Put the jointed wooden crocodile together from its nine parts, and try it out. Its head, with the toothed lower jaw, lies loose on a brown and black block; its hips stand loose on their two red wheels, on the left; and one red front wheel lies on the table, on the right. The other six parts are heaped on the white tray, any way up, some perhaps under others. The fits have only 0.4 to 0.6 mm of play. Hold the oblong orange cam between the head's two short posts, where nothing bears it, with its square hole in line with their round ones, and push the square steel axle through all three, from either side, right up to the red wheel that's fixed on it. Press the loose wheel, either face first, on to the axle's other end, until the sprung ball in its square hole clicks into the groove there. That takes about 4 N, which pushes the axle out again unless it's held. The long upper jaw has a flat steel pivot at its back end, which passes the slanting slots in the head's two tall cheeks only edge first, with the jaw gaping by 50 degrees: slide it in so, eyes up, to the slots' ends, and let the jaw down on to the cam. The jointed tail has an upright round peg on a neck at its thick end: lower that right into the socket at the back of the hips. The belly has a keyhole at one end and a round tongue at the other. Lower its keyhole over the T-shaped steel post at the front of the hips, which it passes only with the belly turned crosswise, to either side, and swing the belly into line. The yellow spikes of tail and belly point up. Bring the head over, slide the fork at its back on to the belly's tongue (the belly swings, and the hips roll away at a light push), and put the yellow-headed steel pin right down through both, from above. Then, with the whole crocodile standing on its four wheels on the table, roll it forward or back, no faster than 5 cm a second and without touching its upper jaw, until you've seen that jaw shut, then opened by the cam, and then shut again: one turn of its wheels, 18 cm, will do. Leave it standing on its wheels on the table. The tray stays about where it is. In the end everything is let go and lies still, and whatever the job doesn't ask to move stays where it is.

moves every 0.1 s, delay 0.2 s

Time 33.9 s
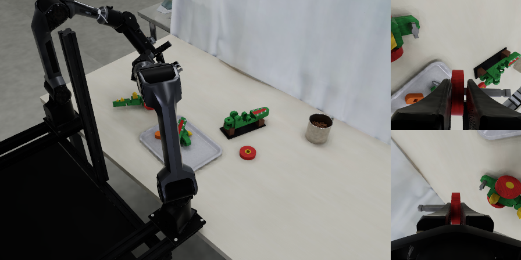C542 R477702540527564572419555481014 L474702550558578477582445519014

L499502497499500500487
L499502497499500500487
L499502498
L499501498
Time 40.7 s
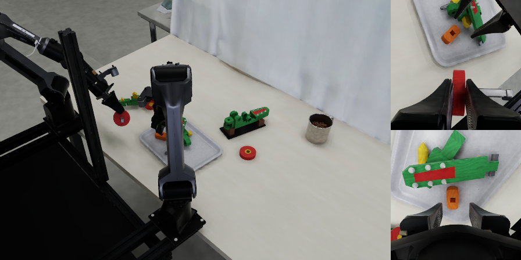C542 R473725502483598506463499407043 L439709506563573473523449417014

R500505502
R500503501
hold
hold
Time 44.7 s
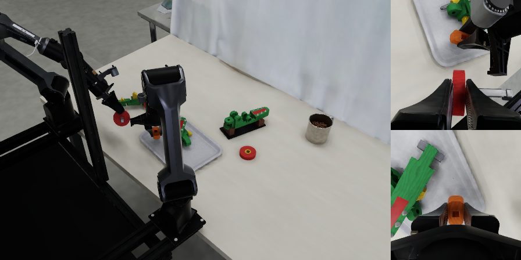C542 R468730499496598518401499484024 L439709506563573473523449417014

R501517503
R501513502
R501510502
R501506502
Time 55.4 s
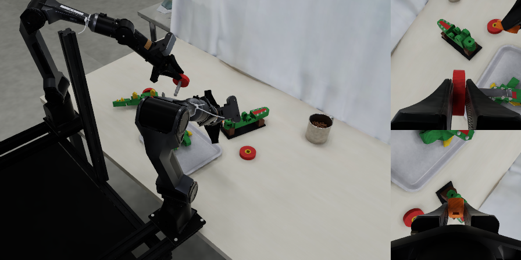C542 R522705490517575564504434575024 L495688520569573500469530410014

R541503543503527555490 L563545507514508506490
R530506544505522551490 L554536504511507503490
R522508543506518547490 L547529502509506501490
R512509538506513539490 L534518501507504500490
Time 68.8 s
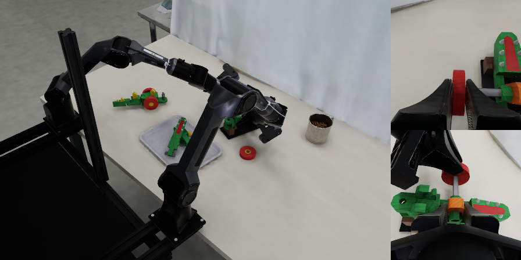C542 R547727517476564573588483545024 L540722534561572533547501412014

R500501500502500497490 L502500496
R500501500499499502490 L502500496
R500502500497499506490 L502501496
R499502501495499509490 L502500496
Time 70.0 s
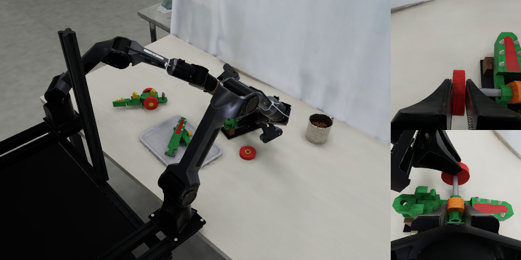C542 R547727518471565570589491545024 L540722534562571533546501411014

R501500500502501496490 L499500502
L498500504
L498500503
L498500503
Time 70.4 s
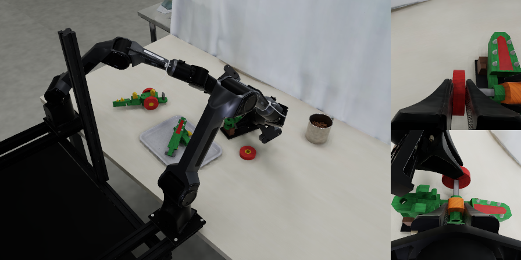C542 R546727518474564572588486545024 L541722533563571532545500411014

L498500503
L498500503
L498500503
L498500503
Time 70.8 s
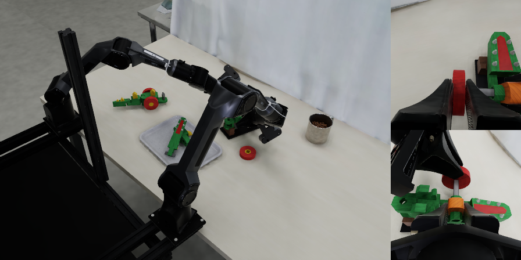C542 R546727518474564572588485545024 L541722533563571532545500411014

L498500502
L498500502
L499500502
L499500502
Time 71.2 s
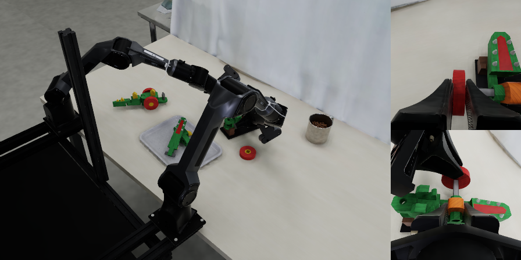C542 R546727518475564572588485544024 L541722533563571532545499411014

L499500502
L499500502
L499500502
hold
R501500500500500500514
R501500500500500500507
R500500500500500500505
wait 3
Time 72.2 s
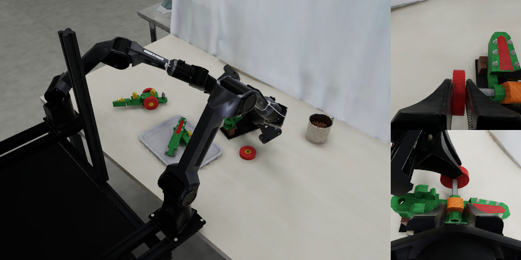C542 R547727518475565572588484544031 L540722533563571532546499411014

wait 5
R499495493500500502500 L501500497
R499490487499502503500 L503500494
R500486481499502503500 L503500494
R503484478 L505499492
R504487481 L506500491
R503490485 L507500490
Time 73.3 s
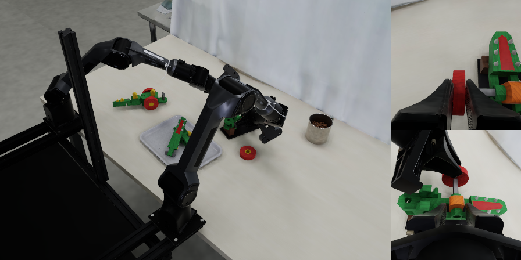C542 R547722513476564573589486543031 L540722533561572533547501412014

R500495491 L507500490
R499498494 L506500490
R498500496 L506500492
R499500497 L505500493
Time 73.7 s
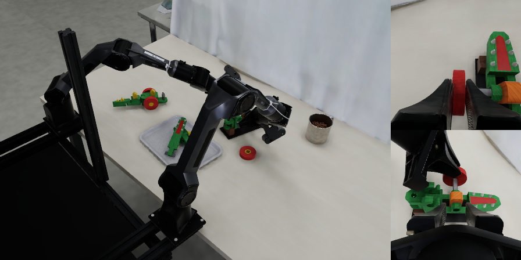C542 R548720511476564573589486543031 L541722532561572533547501412014

R499500497 L505500493
R499500497 L505500493
R499500497 L505500493
R500500498 L504500494
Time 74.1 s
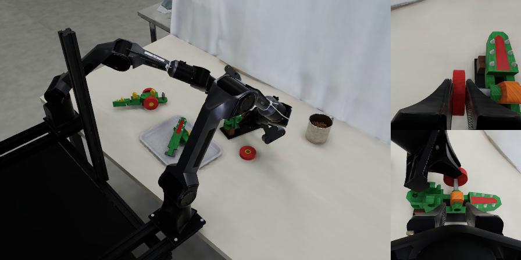C542 R548720511475564573589486543031 L541722531561572533547501412014

L503500496
L502500498
L502500498
hold
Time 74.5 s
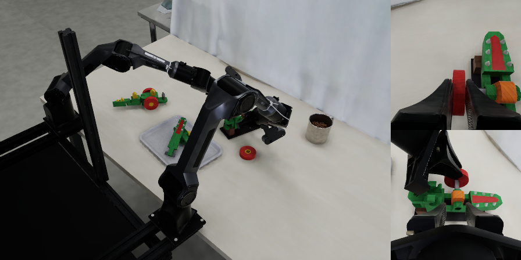C542 R548720510475564572589487543031 L541722530562572533546500411014

hold
hold
hold
R503501493496498494500 L502500498
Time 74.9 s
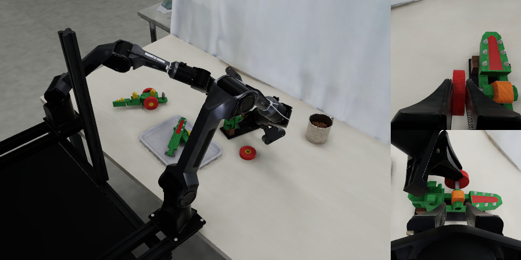C542 R548720510475564572589487543031 L542722530562571532546500411014

R507502485493496488500 L503500495
R516510466484492476540 L503499494
R524520450477489467540 L502500494
R535523436472485459530 L501500496
R542522429470482455511 L500500497
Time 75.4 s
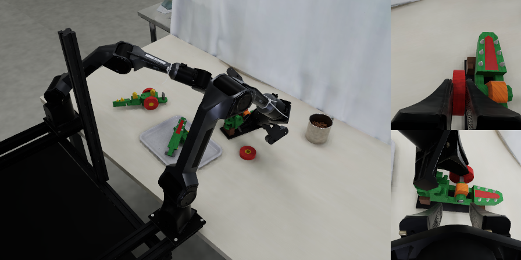C542 R551723499485580557579474556067 L543722527563571531545499411014

R548513432471478453500
R551504438473475451500
R548492452476470452500 L498500501
R545484463479466453500 L498500501
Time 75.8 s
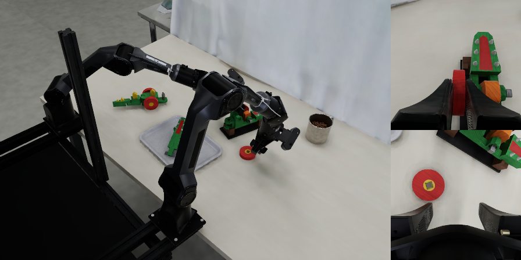C542 R562728479512594531550467580074 L544722527563571531545499411014

R535479480483460456500 L498500501
R525476494485456459500
R507478509488451465500
R492481519490448469500
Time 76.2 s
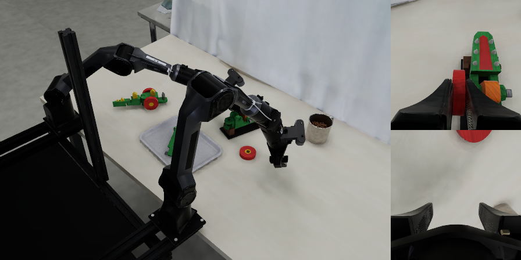C542 R573724467545586523498476597074 L544722527563571532546500411014

R471490525492444476500
R456497528492441481500
R442506524493444488500
R434512519493447495500
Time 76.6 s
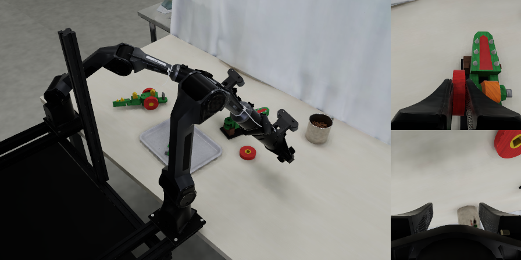C542 R568721471549576542440495580074 L544722527562571532546500411014

R439514511495458500500
R446514506496467502500
R460513506498477503500
R470512509500483503500
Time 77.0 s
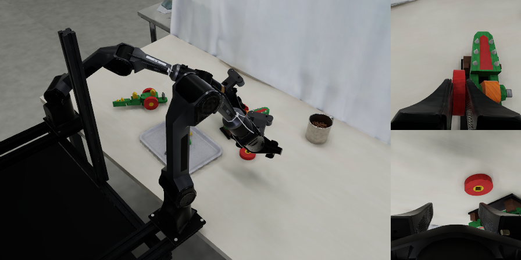C542 R550725474527579555409503541074 L544722527562571532546500411014

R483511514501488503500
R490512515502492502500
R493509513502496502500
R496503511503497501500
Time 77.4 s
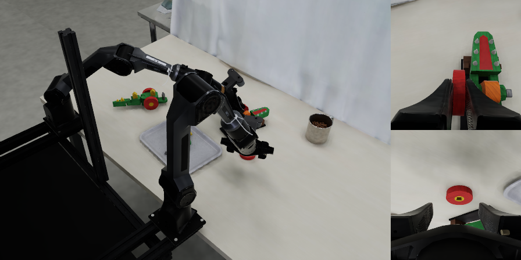C542 R545728475519581556404502529074 L544722527562571532546500411014

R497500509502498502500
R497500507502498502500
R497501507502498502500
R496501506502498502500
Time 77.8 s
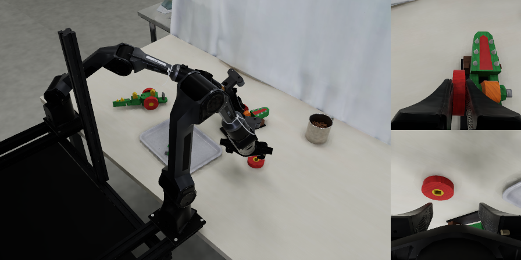C542 R545729477519580557404502529074 L544722527562571532546500411014

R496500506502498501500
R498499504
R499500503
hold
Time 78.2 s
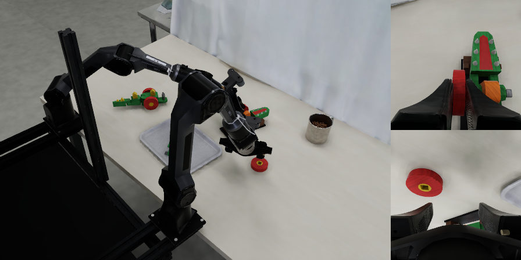C542 R544729478517580558404500527074 L544722527562571532546500411014

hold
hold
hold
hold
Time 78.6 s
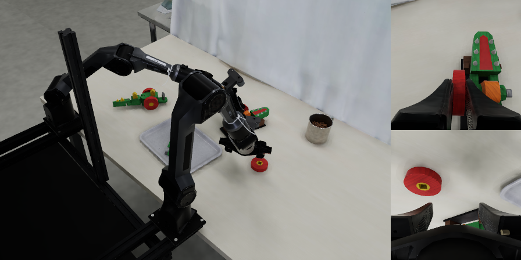C542 R544729478517579559404500527074 L544722527562571532546500411014

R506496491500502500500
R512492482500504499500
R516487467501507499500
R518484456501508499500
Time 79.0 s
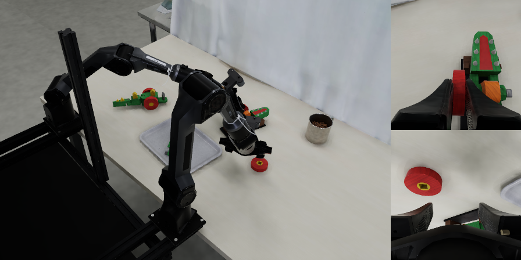C542 R545729477517579559404500529074 L544722527562571532546500411014

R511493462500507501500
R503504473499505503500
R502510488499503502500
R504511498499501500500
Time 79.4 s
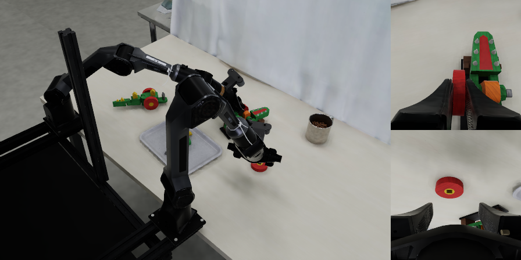C542 R551726466522579558407499536074 L544722527562571532546500411014

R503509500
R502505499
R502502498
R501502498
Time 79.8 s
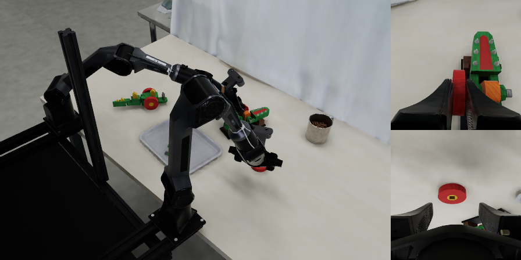C542 R551728465522579558407499537074 L544722527562571532546500411014

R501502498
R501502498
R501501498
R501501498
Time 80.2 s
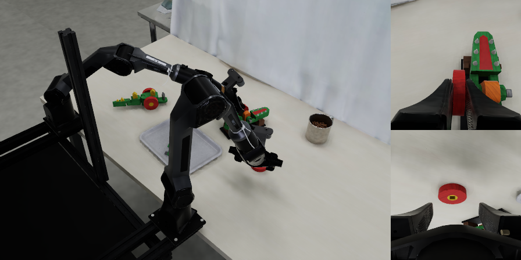C542 R551728465522579558407499537074 L544722527562571532546500411014

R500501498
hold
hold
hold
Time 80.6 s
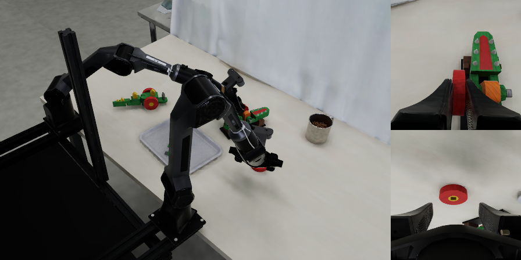C542 R552729465523579557407500537074 L544722527562571532546500411014

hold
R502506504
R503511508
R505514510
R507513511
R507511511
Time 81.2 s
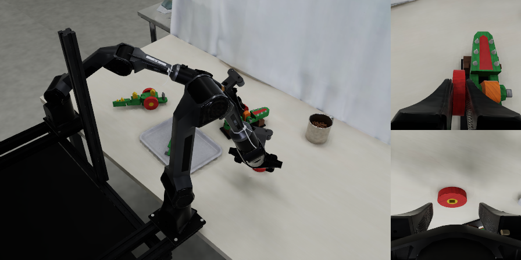C542 R552732467522580557407499537074 L544722527562571532546500411014

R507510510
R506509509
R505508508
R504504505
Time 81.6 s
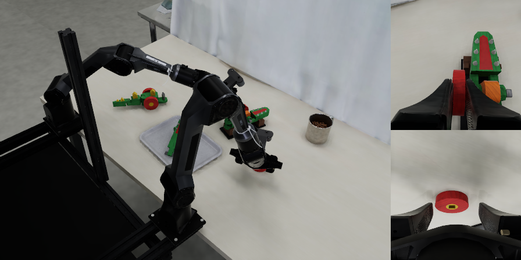C542 R553736469522580556407499538074 L544722527562571532546500411014

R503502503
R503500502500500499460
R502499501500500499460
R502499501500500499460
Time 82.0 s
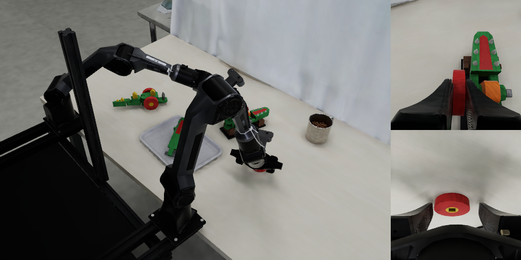C542 R553737470522580556407499538061 L544722527562571532546500411014

R502499501500500499460
R502499501500500500460
R502499501500500500460
hold
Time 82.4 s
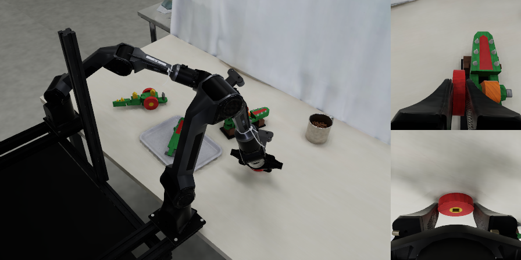C542 R554737470523580556407500538055 L544722527562571532546500411014

hold
hold
hold
R499492500 L501500499
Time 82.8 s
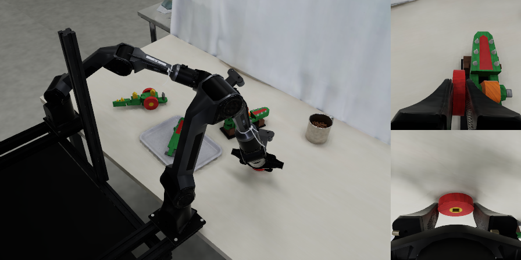C542 R554737471523580556408500538055 L544722527562571532546500411014

R499483500501500500490 L502500497
R504471501502502498490 L503500495
R510463503503503496490 L504500494
R530454505505510491490 L505500493
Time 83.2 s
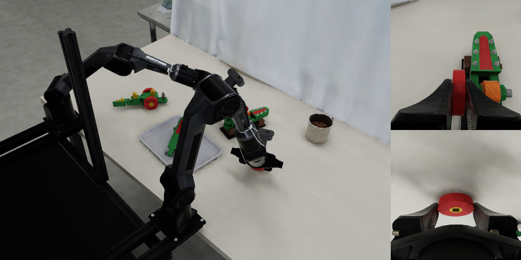C542 R554732471523579556408499539055 L543722527561572533547501412014

R547448506507516487490 L506500491
R560444501510524487490 L506500492
R565444497512530488490 L505500492
R565449487514540495490 L505500493498501498490
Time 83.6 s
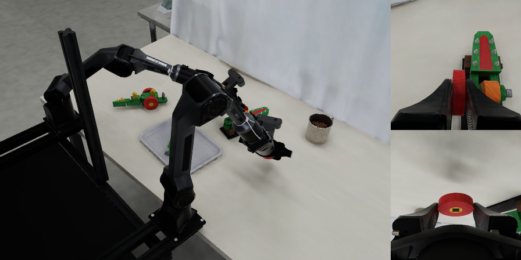C542 R566720472538573556414507550055 L543722526561572534547502412014

R564455478515546500490 L505500494498501498490
R551473472516550510490 L505500493498501498490
R537489470518550518490 L505500494
R515512477518547528490 L504500495
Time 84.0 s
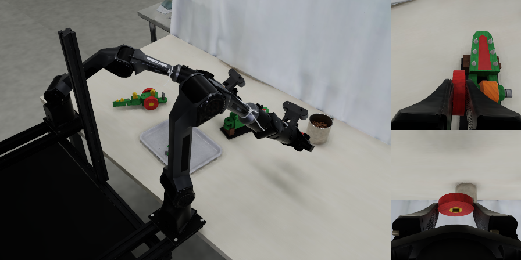C542 R587706467564565541447499585055 L544722526561572533547501412014

R499528485519544535490 L503500496
R479539501520538541490 L502500497
R467542514521533544490 L502500498
R456539530523528546490 L502500498
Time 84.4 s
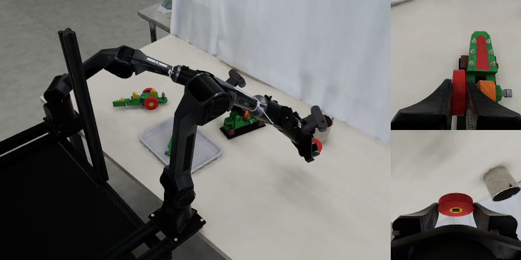C542 R589713461556580522502472596055 L544722525561572533547500411014

R449535541525524548490
R445526553527520549490
R444518561529517549490
R447508565530514548490
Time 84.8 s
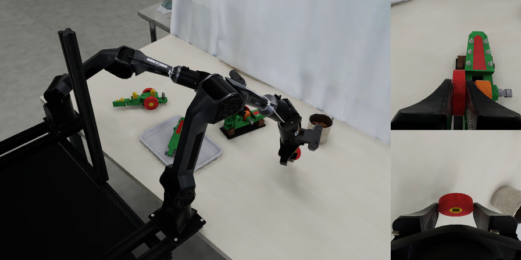C542 R571726475512593536553463577055 L545722524562572532546500411014

R450501566531513546490
R459498558528511541490
R466498549525510537490
R477500538518508528490
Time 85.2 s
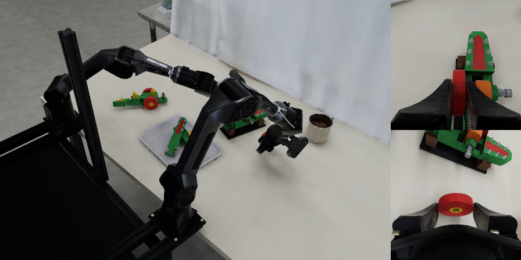C542 R557728494479575562580477556055 L545722524562572532546500411014

R484502531513507520490
R492499525507505510490
R497497521504504504490
R499495514502502501490
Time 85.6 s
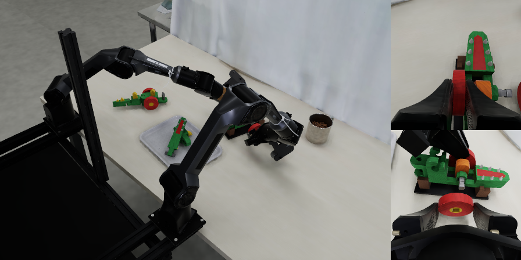C542 R552730503470562572588488547055 L545722524562572532546500411014

R501496508
R502498504
R502498502
R502498502
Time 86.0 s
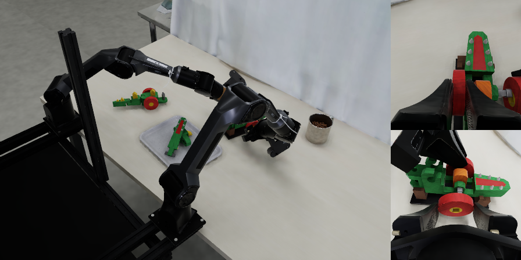C542 R551729506469561573587488547055 L545722524562572532546500411014

R502498502
R501499501
hold
hold
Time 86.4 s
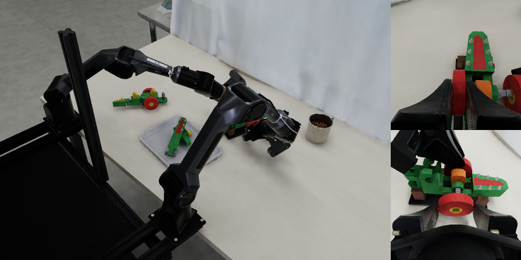C542 R552729506470561574588488546055 L545722524562572532546500411014

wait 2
R503499496
R506499491500501501490
R506496489502501501490
R504493488503500501490
R495492491503497501490
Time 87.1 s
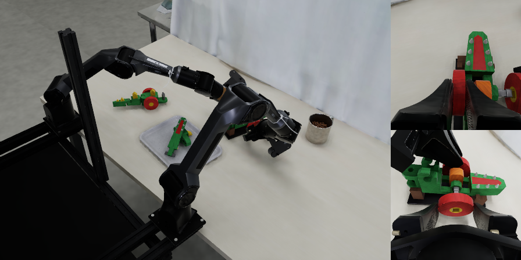C542 R554729505472561574589488544055 L545722524562572532546500411014

R486491494503494501490
R488493500502496501490
R494495505501498500490
R498497507500500500490
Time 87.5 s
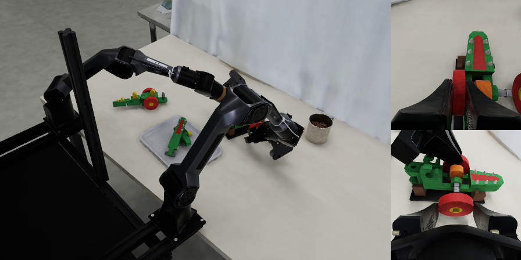C542 R553728503470559575589488545055 L545722524562572532546500411014

R500498509500502500490
R502498506
R502498504
R501498502
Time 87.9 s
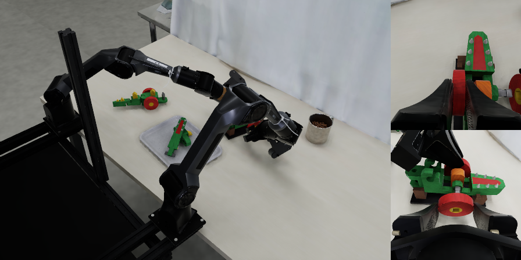C542 R553728505471559575589488544055 L545722524562572532546500411014

R501498501
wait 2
R500498502
R499498504
R498499505
R498499505
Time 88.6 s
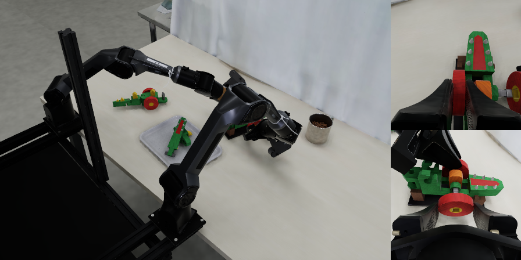C542 R553728506471559575589488544055 L545722524562572532546500411014

R497499505
R498499505
R498499505
R498499505
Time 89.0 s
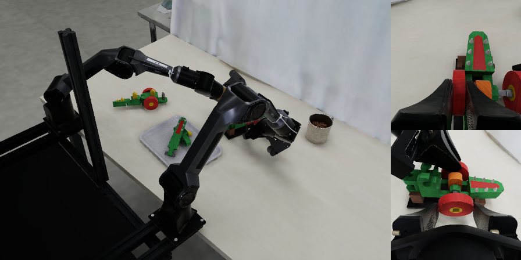C542 R552728507471559575589488544055 L545722524562572532546500411014

R499499504
R499499503
R500499502
hold
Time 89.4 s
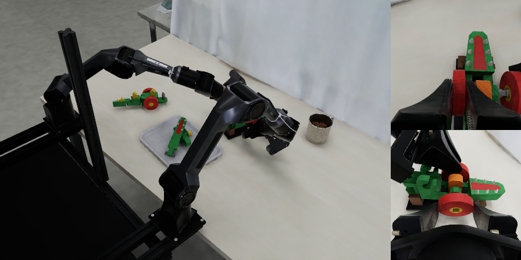C542 R552728508471559575589488544055 L545722525562572532546499411014

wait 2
R499499503501499501490
R498499505
R498499506502498501490 L500500498
R497499505 L501500497
R496499506502498501490 L501500496
R495499507502497501490 L501500494
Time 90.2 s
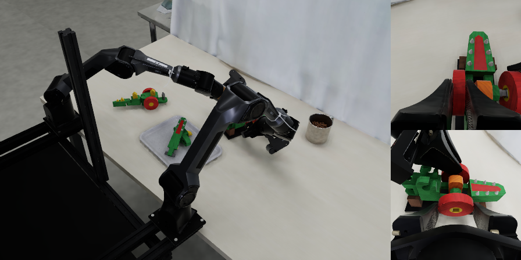C542 R552728509470559575589488544055 L545722525562572532547500412014

R494499508502497501490 L501500493
R494499508502497501490 L502500492
R494499506501497501490 L502500491
R494499505 L502500490
